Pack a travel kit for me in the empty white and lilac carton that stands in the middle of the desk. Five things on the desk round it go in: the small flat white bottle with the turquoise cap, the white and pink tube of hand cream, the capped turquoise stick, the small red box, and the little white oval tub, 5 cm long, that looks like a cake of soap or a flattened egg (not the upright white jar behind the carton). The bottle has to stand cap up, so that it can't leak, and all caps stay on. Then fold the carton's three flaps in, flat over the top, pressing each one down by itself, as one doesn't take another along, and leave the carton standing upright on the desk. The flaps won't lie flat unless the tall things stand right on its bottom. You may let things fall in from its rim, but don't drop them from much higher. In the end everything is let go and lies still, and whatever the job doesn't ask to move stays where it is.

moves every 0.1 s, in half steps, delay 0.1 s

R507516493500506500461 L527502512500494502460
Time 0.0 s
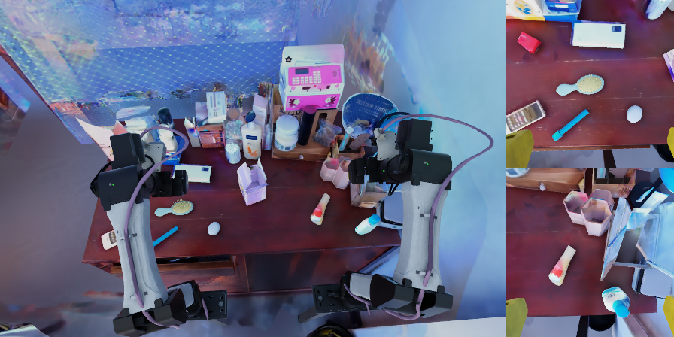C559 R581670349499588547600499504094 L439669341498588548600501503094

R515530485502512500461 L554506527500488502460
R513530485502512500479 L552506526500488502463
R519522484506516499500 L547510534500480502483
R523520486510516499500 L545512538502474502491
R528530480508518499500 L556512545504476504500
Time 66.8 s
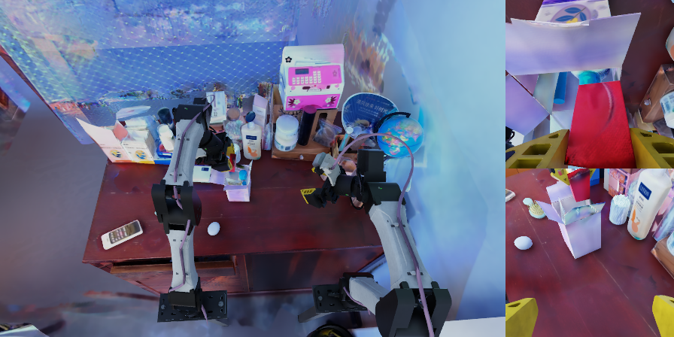C559 R539686351425552542550501587080 L482701376548587495512499599040

L493490485496500506490
L493488485496500506490
L493496485496500504490
L493502485496500504490
L493502485
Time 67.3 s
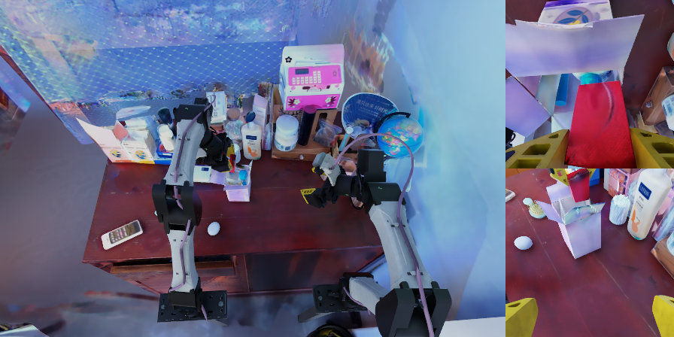C559 R539686351425552542550501587080 L481701376548588495512499599040

L493508487
L495508490
L495506492
L494504497
L496502502508500503490
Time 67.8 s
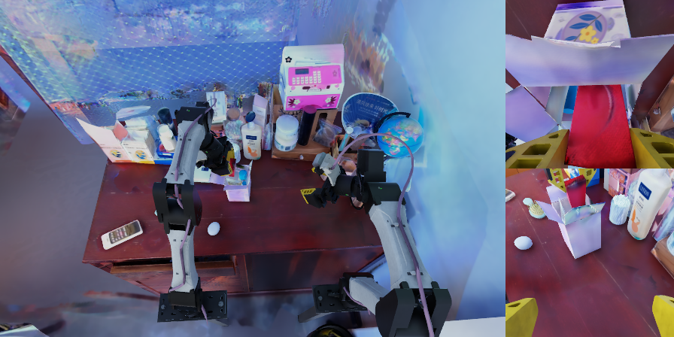C559 R539686351425552542550501587080 L481705373547588490512505599040

L496500506510500503490
L496494506510500501490
L497482508512500501490
L497480506512500501490
L498480504512500501490
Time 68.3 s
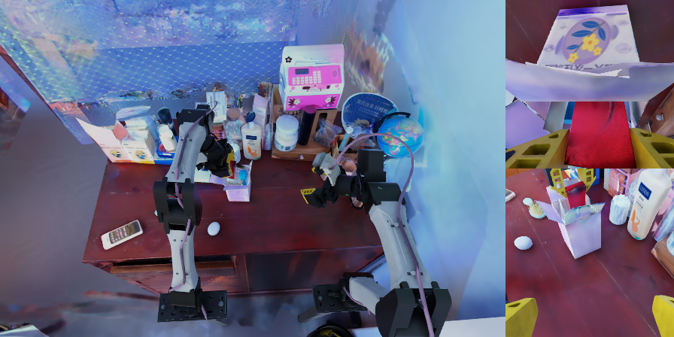C559 R539686351425552542550501587080 L481707373547588489512506599040

L498480504510500501490
L498480504510500501490
L498480502508500501490
L498484502506500501490
L500494500
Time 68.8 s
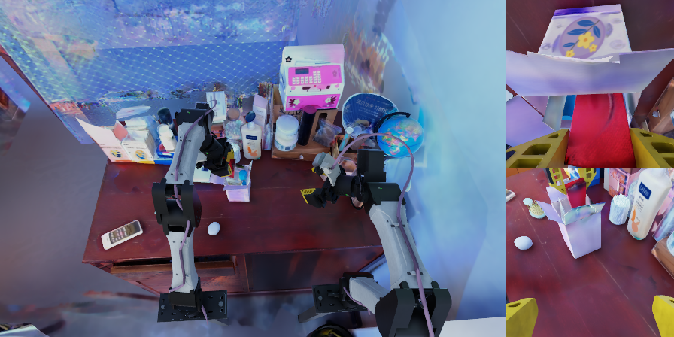C559 R539686351425552542550501587080 L481705374546588493512502599040

L500500502
hold
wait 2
L500502500500500500514
L500502500500500500509
L500502500500500500508
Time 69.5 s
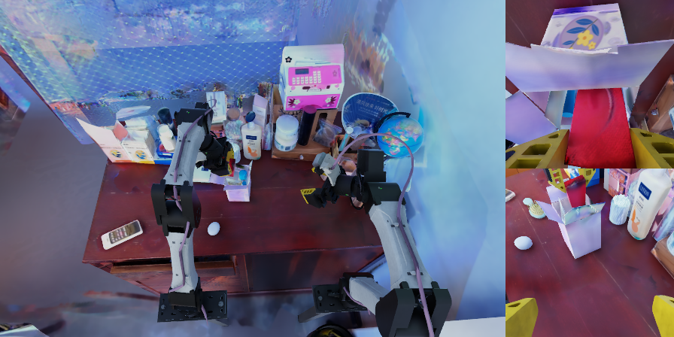C559 R539686351425552542550501587080 L481705374546588494512501599051

hold
hold
hold
hold
L493494491504510502500
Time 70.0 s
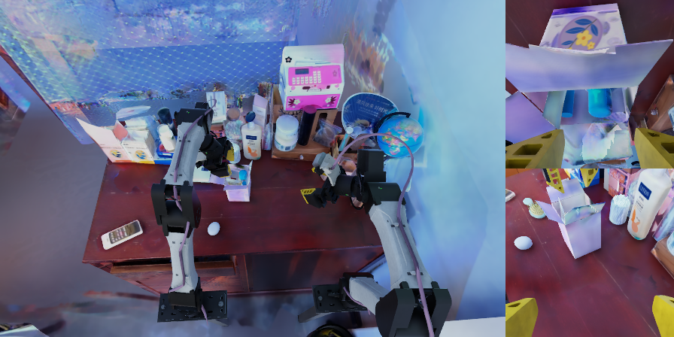C559 R539686351425552542550501587080 L481705374546589494512501599049

L485486483508518505500
L476476470513530509500
L469466459519538512500
L466466449523546514514
L462472447523550514514
L460484446523552514508
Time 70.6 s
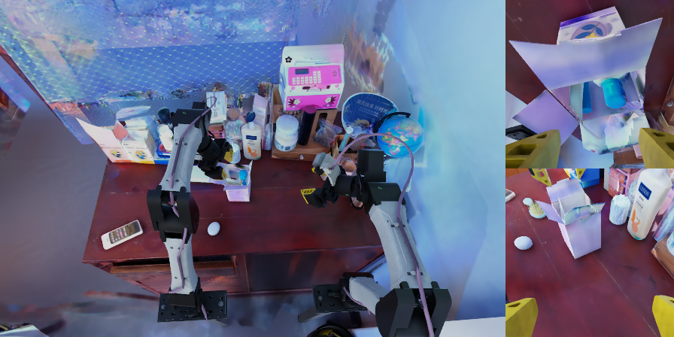C559 R539686351425552542550501587080 L477699368540592496533490594062

L458492448523552516500
L458502450525550516500
L460504456527550516500
L461510461529550514500
L463514467531552515500
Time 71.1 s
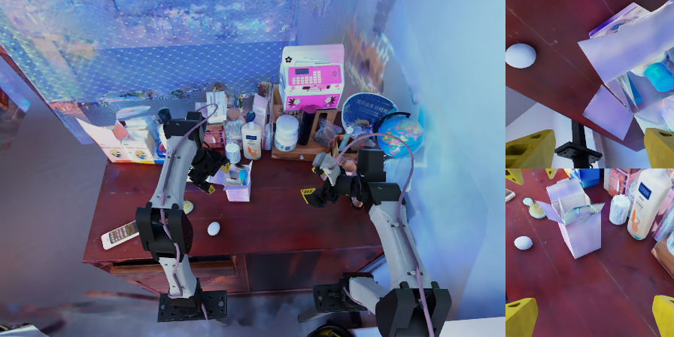C559 R539686351425552542550501587080 L471699354530595497562483576062

L467522469531552515500
L468524473533552515500
L472528476533552515500
L474530480533552515500
L475534484533552515500
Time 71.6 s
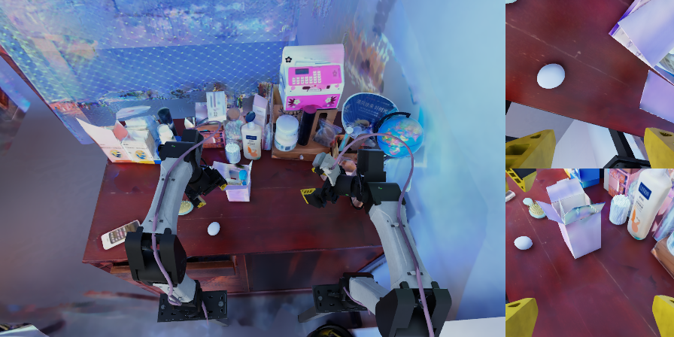C559 R539686351425552542550501587080 L467703345524597503581478554062

L477538486533552515500
L481540488535552515500
L485540491535552515500
L486540497535552515500
L490542501535552515500
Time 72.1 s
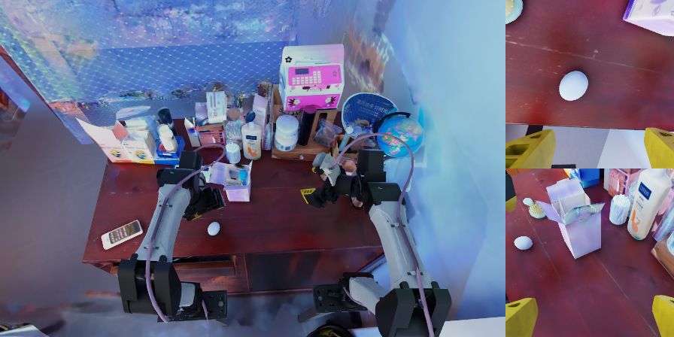C559 R539686351425552542550501587080 L464713336519597512595479521062

L494546503535552515500
L496546506535552515500
L499546510537554515500
L503542516537552515500
L504528520529540511500
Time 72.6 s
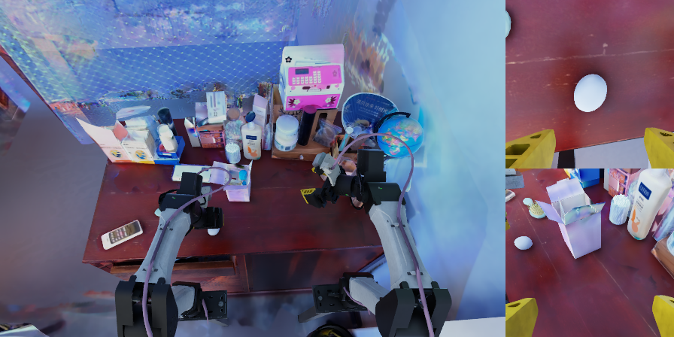C559 R539686351425552542550501587080 L463723332516596521599485493062

L504520526527536510500
L504516528525532508500
L504520522523530508500
L504518518521526508500
L506512519520520506500
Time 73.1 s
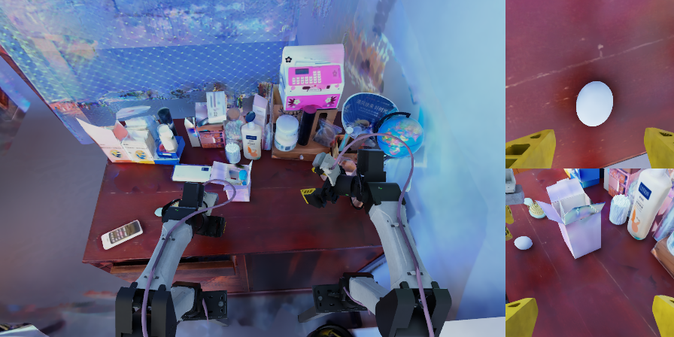C559 R539686351425552542550501587080 L463728332516595528596491475062

L506508521520522506500
L506510521521526508500
L504512520521530508500
L504510518519528508500
L504502520516520505500
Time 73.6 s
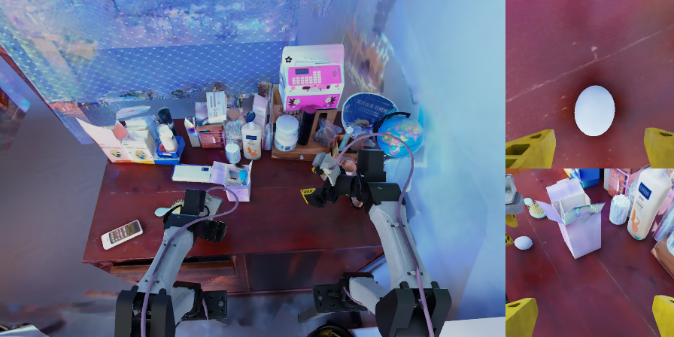C559 R539686351425552542550501587080 L464732332517593532593496462062

L504496520514512503500
L504496518512508501500
L503496516510506501500
L503498514508506501500
L503498512506504501500
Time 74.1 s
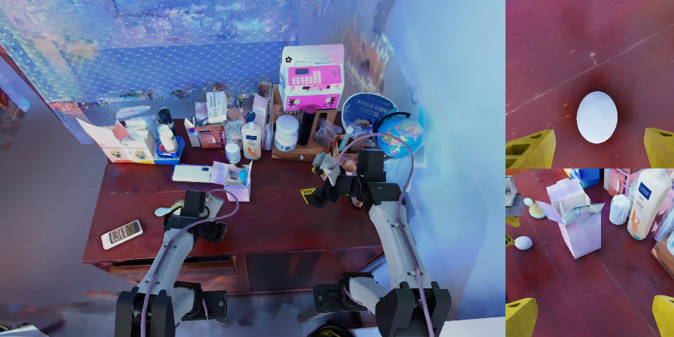C559 R539686351425552542550501587080 L464731333517592536591499458062

L501500508
hold
hold
hold
hold
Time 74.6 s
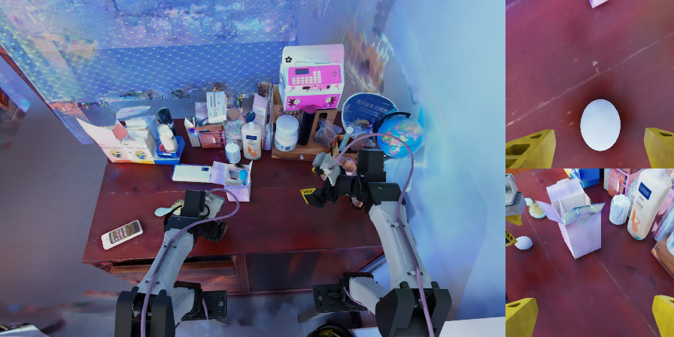C559 R539686351425552542550501587080 L464731335517591537590501457062

hold
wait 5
L502518498
L502534498
L502540500
L501524506
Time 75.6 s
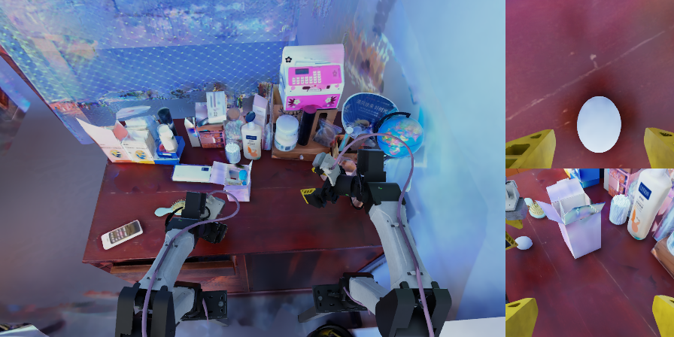C559 R539686351425552542550501587080 L464736333517592534590499457062

L503512514506500499500
L503510514506500499500
L503514510
L503516506
L503514508
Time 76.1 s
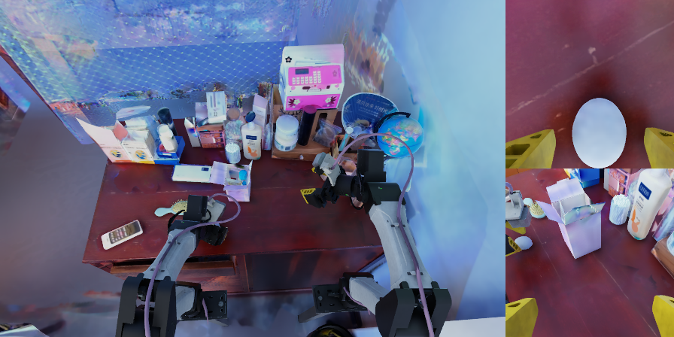C559 R539686351425552542550501587080 L464740333517592535590500457062

L503514508
L503512508
L503506508
L503500508
L503498508
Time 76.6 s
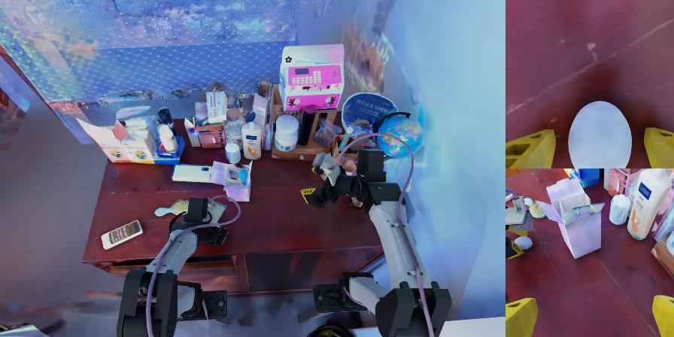C559 R539686351425552542550501587080 L464743334517592535590500457062

L503498506
L502498504
hold
hold
hold
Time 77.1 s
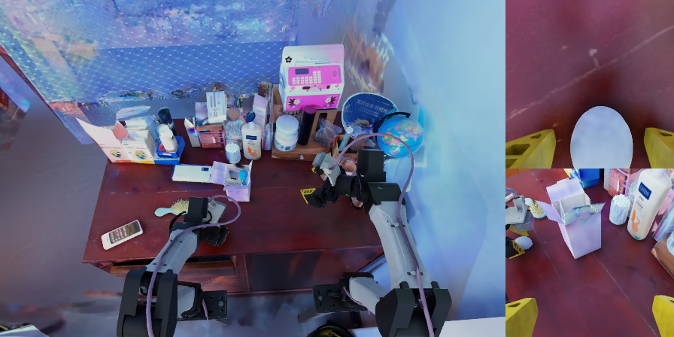C559 R539686351425552542550501587080 L464743334517592536590500457062

L502500500502500500460
L502500500502500500460
L500500500500500500460
L498500500500500500465
L498500500500500500465
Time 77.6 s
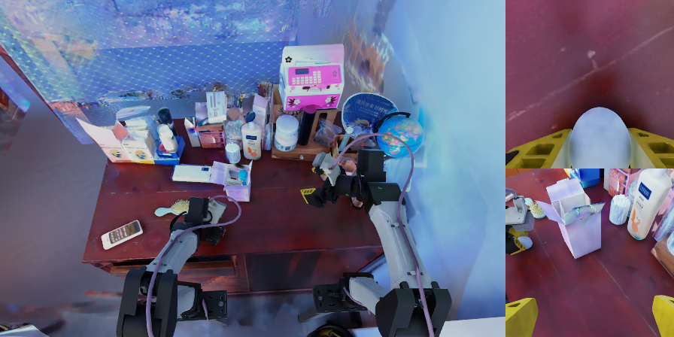C559 R539686351425552542550501587080 L465743334517591536590500457036

L500500500500500500465
L498468502502496498490
L498436504504492498490
L499398512506488499490
L502370526510486497490
L503366530506482499490
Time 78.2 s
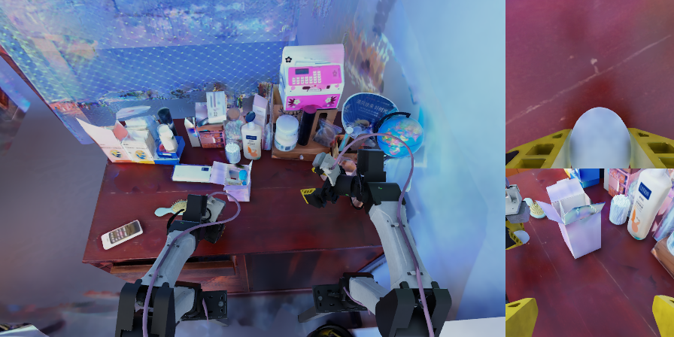C559 R539686351425552542550501587080 L465730337518589542592500460036

L506376527502482500490
L509386531498480500490
L511394539498480502490
L516404552498478502490
L519408560500478502490
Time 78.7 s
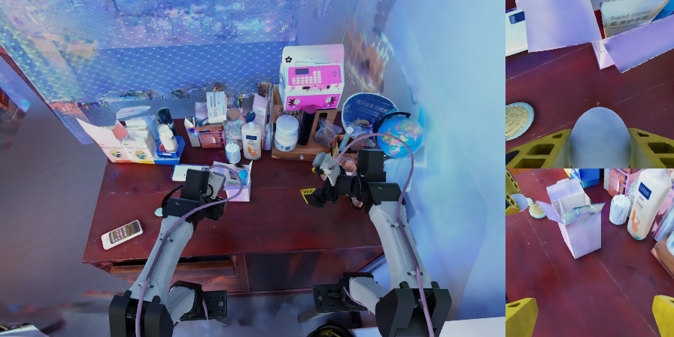C559 R539686351425552542550501587080 L470704349516586548595500468036

L521426564502478502490
L520440566502478502490
L517456562502480502490
L519474562502482502490
L517484560504484502490
